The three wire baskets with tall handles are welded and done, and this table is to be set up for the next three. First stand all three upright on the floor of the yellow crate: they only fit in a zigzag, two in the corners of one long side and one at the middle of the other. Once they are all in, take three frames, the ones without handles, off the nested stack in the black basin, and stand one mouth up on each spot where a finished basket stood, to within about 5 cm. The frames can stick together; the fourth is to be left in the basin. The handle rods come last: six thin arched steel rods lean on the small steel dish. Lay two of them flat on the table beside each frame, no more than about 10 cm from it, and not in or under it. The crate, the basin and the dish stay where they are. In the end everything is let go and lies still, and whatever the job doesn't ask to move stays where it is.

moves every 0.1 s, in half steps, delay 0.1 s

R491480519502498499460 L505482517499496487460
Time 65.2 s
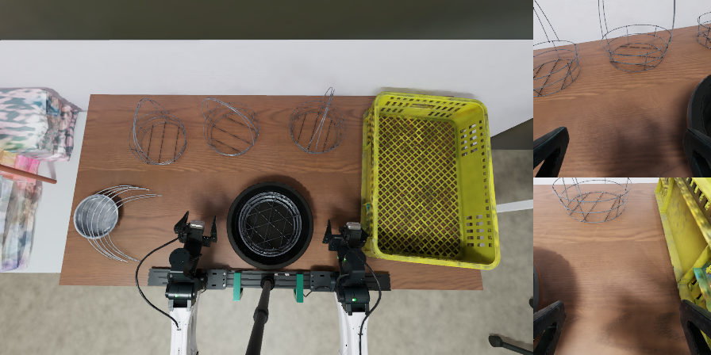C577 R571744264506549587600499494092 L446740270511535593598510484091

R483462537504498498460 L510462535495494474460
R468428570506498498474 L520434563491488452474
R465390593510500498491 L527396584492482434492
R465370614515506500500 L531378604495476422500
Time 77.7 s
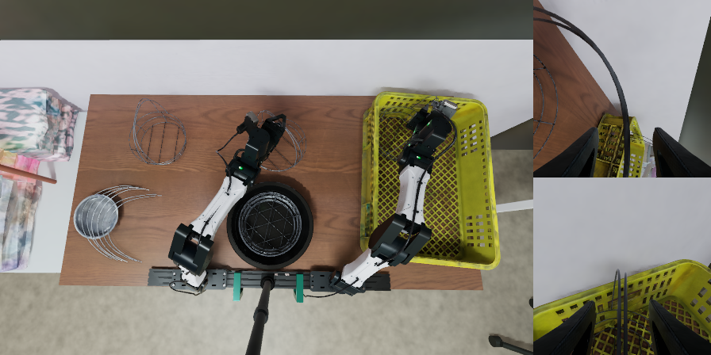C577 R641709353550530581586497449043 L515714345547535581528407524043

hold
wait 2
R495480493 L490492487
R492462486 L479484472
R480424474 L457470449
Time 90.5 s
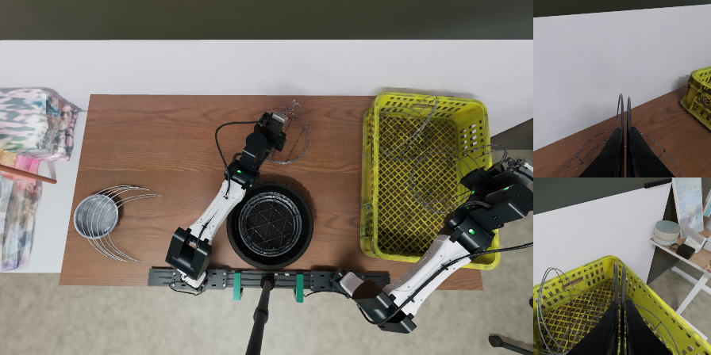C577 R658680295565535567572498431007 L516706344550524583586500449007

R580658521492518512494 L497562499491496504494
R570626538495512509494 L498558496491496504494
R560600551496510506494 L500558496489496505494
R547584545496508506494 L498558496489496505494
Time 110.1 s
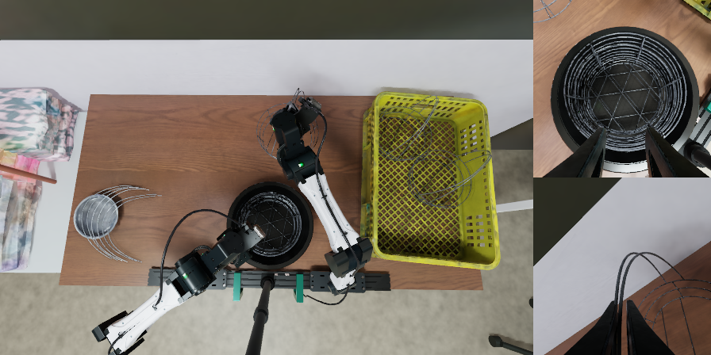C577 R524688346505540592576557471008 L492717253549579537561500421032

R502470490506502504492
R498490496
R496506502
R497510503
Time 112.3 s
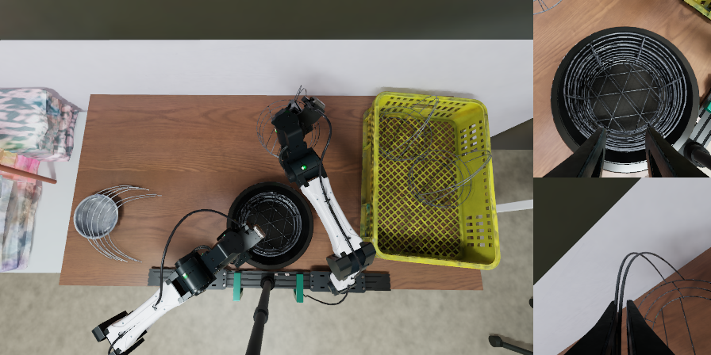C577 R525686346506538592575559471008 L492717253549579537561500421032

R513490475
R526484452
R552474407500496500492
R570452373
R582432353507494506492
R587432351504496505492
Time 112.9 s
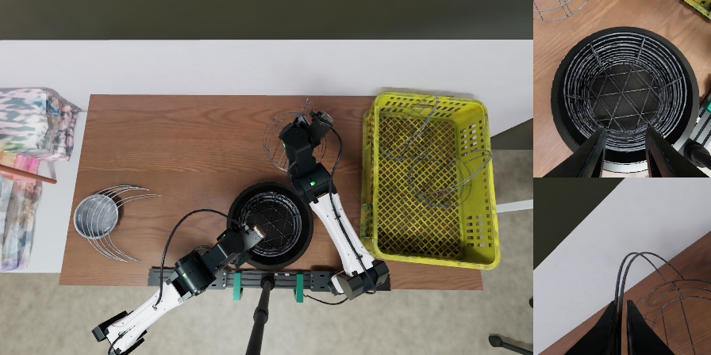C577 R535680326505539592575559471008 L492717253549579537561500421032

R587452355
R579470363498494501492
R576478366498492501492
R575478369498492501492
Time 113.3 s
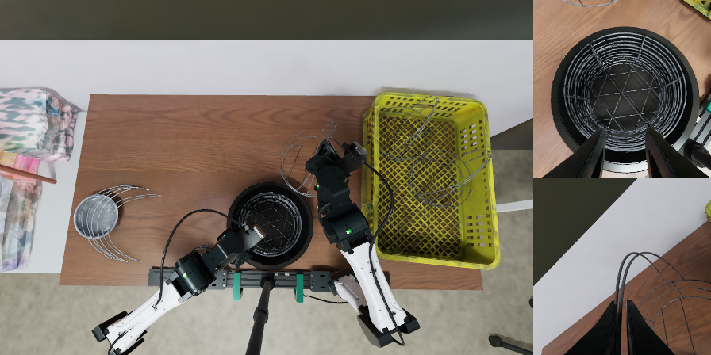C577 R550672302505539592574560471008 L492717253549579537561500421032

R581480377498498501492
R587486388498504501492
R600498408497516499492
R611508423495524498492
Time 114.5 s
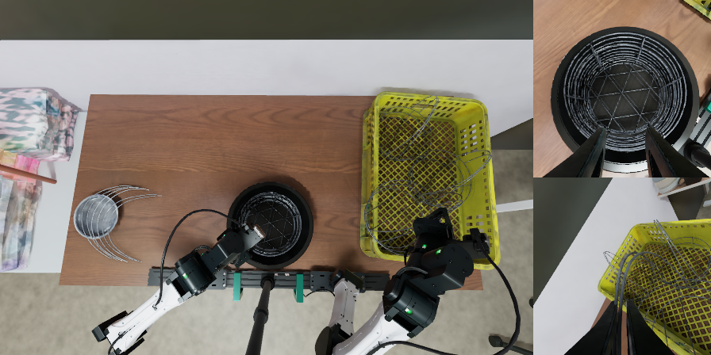C577 R616665261563538568538561431008 L492717253549579537561500421032

R608520494498522501492
R578520511498510501492
R538514514
R511506506
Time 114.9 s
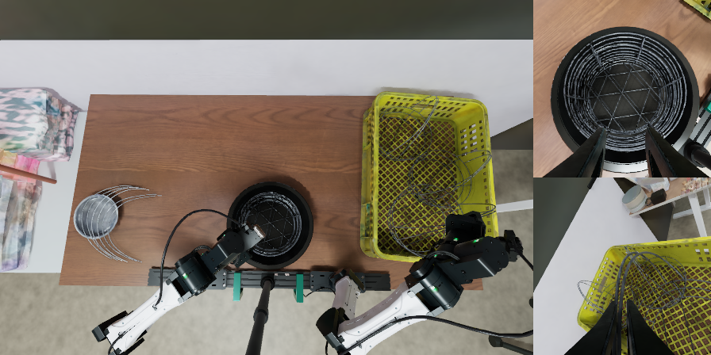C577 R633669262570542558527560425008 L492717253549579537561500421032

R497500503501494497492
R497498503503494497492
R497498503503494497492
R496500502
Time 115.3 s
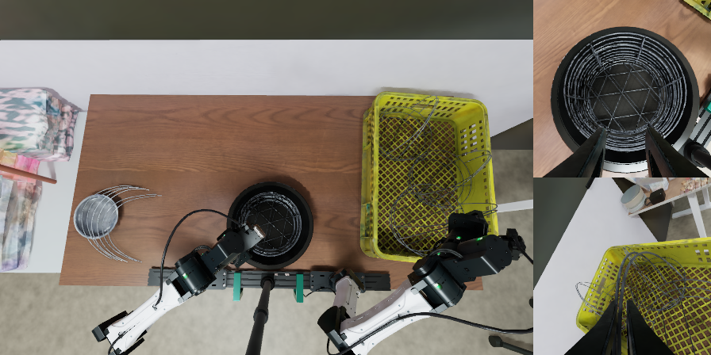C577 R633669262570540559527561425008 L492717253549579537561500421032

R494506500
R494508500
R498506501
hold
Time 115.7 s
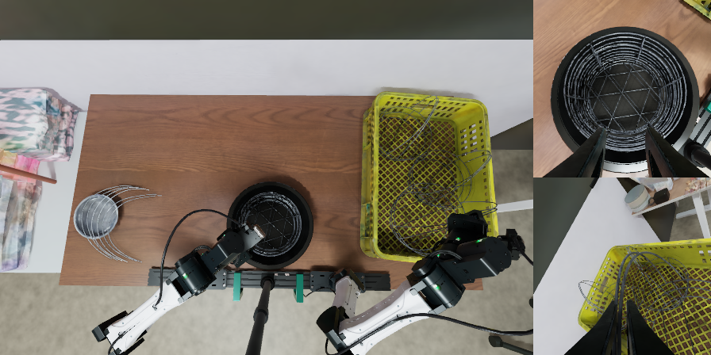C577 R633669262569540560529561426008 L492717253549579537561500421032

hold
hold
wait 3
R504512498 L509472505494490502500
R506524498 L516446508489480505500
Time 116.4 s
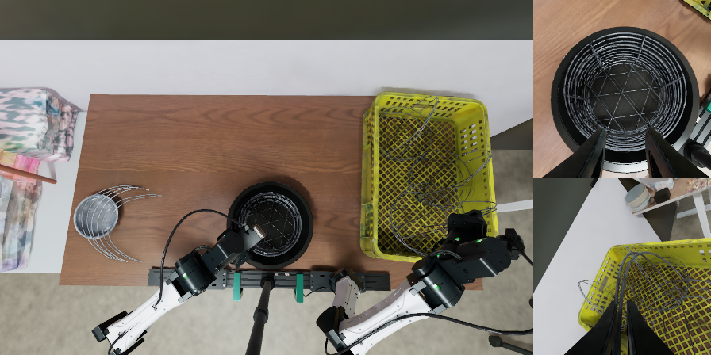C577 R633670262569540560530561426008 L492718253547580536561499421032

R506562498 L534422518484462504500
R504592498 L543414525484450502500
R499620498 L539488527484438504500
R497630499 L532556525489430505500
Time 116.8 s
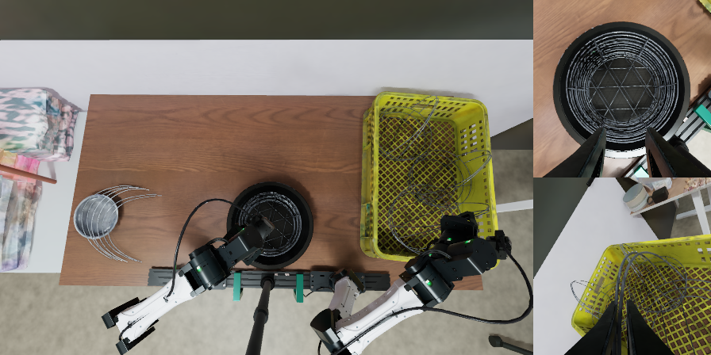C577 R634683262570538560530561427008 L498710255534588533574496433032

R497624499 L522616521492426506500
R497614499 L512652519494424511500
R497594499 L504638516496432510500
R496580500 L499608513499442509500
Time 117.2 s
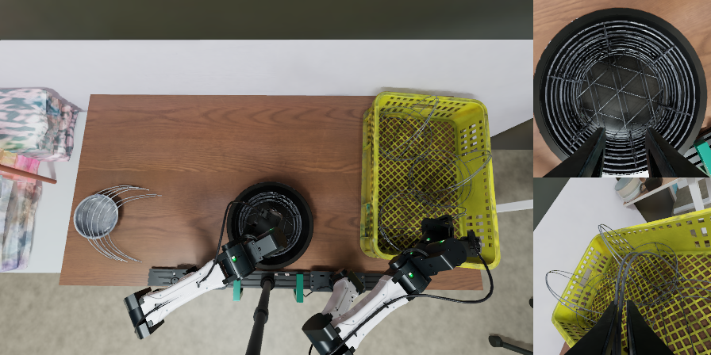C577 R634705262569540560529561426008 L503734257516591537593498464032

R496554500 L496554510503460503500
R497536499 L493522505505476502500
R498514501 L494506502504488500500
L496504502505494502500
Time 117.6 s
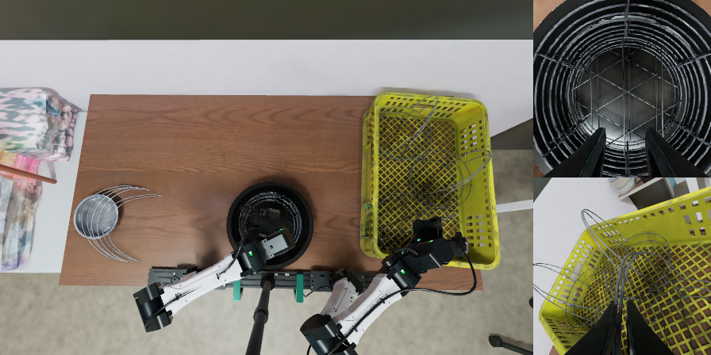C577 R634711262569540560529561426008 L502738258511591539597499475032

L497504499503496503500
L497506499
L497506499
L497506499
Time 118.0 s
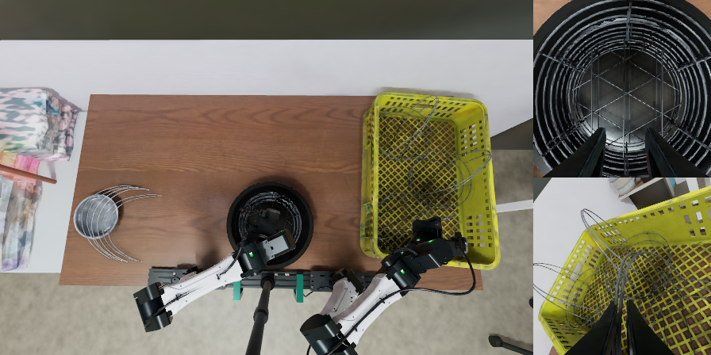C577 R634711262569540560529561426008 L502738258510591541597499477032

R498500501499500498536
R498500501499500498536
R498504501498500501523
R500510500
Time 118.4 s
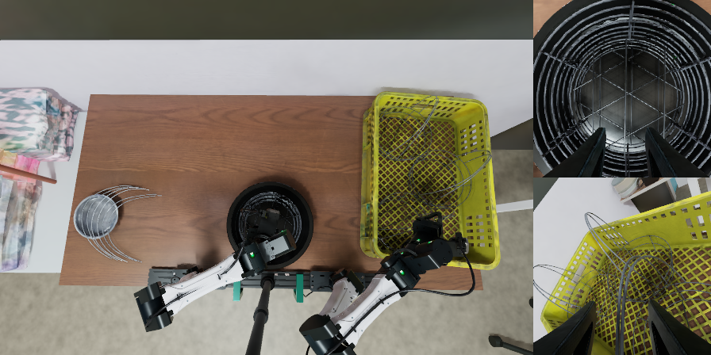C577 R634710261570538561530561427042 L502739258509591541597500477032

R500510500
R500510500
R500510500
R500508500
R500506500
hold
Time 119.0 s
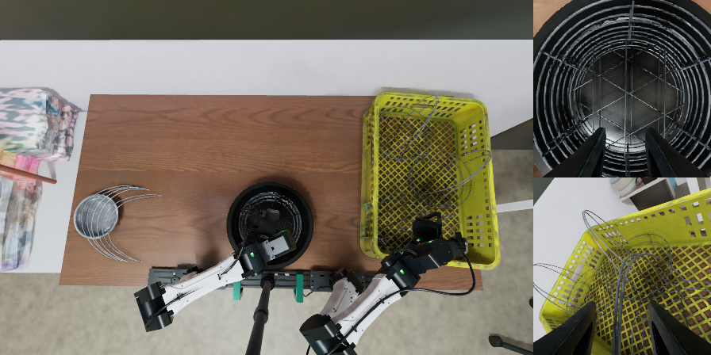C577 R634711262569540560529561426042 L502739258509591541597500477032

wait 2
R498488490 L501514508
R495474478 L504530514
R490440461 L506560530
R490398450504498490500 L507584543
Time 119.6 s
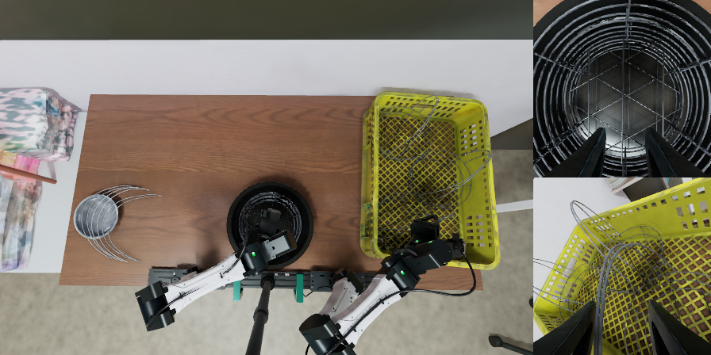C577 R633714258567547557524559423042 L504743260511590542597498477032

R470394476500482485489 L502594547
R450414504492466482489 L501594543496504506500
R425452538480446483494 L500578537497506503500
R413470556473434481500 L500566530497506503500
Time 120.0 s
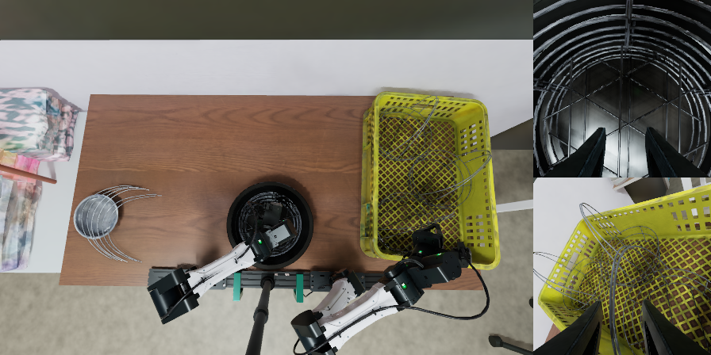C577 R626706254561550561533553422032 L506759268510590543598499478032

R404476571471426477500 L498544520497506503500
R402476571472426475500 L498530516
R405478568474426474500 L498514512
R410484566475428476500 L497506508
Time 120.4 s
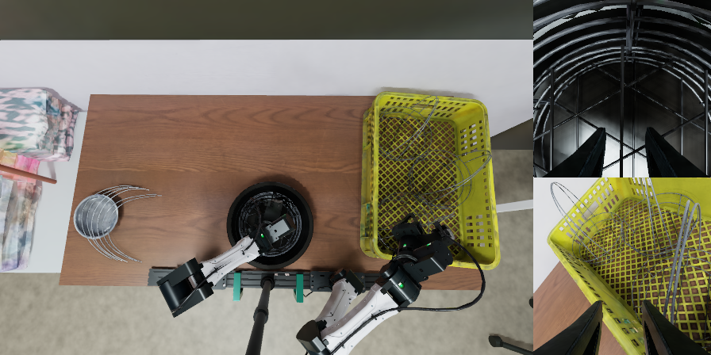C577 R608707267535561571569535436032 L506765270509590542597501477032

R412486565478428474500 L498502505
R410486564480426474500 L498500505
R409484562482426473500 L498500505
R409484562482426473500 L498500505
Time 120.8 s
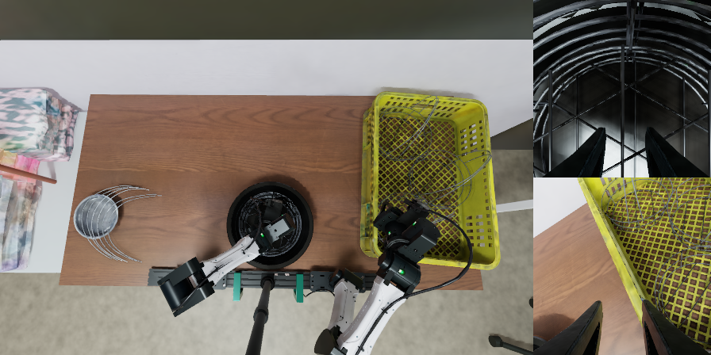C577 R595710276514570570589521461032 L506766270509590542597501476032

R409486562485426474500 L500500504
R412486563487426473500
R412490563488428472500 L501500502499500498468
R410490564489426474500 L501500502499500498468
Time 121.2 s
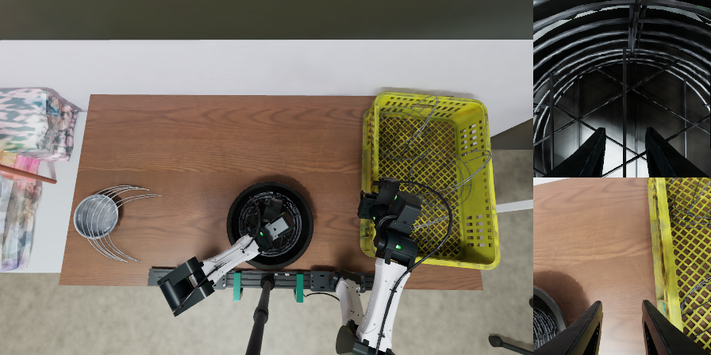C577 R577713288491580559600508504032 L506766271510590541597500476006

R427488552494440476500 L500500500500500500490
R443484545499452481500
R469480528504470488500 L503492501
R486476519508484492500 L504484505
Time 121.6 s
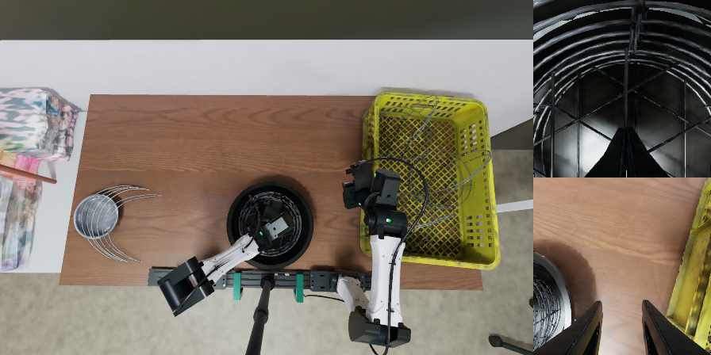C577 R568715294484584551596502527032 L506766271510591541597500476002

R496476510507494495500 L508464508
R496474510507496497500 L514444512
R496474510508498499500 L520426516504498494498
R498476510508498499500 L523414519507498491498
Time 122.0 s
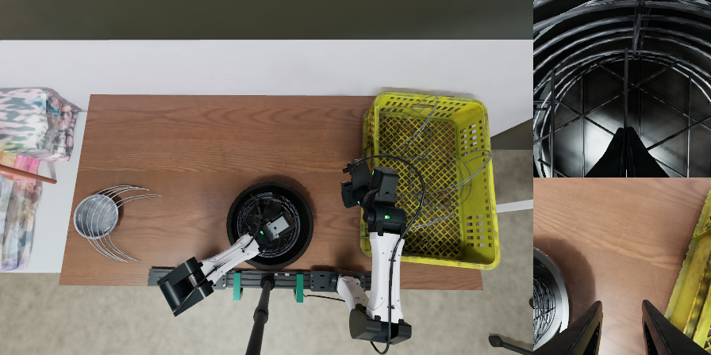C577 R568714295484584552596500529032 L504764270505592538597504476002

R497482508 L524426516508498488498
R498488505 L524438516509498485498
R499492503 L521450515510498487498
R501496502 L519456514508498488498
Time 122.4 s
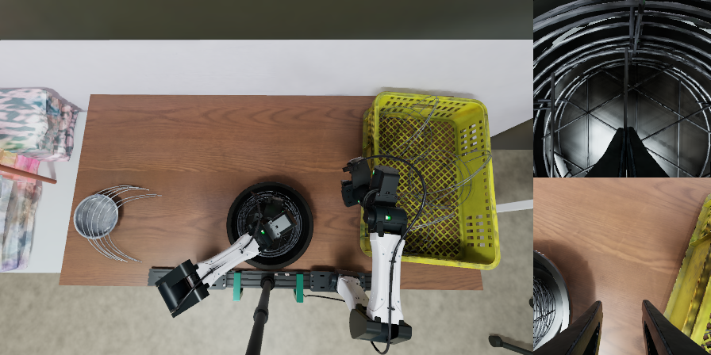C577 R567712295484583553596499530032 L504760270506592538597504476002

R501496502 L519456514508498488498
R501496502 L519456514508498488498
R501496502 L516462513507498491498
L510478509504498494498
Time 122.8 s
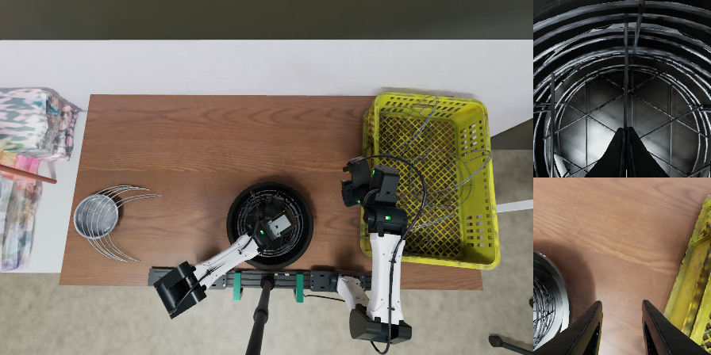C577 R567712295484583553596499530032 L507755271510591540597500476002

L502492504
hold
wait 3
L499482503
L497466503
